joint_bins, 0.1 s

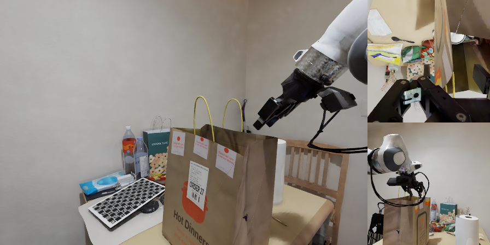R joints 1 -40 -1 -161 -1 162 2, 475 2 409, 65 0 -76, 0 100 -1, 61. Camera 208 496 499, 79 -60 -15, -61 -79 -2

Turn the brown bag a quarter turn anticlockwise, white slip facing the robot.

128 128 129 128 129 128 127 179
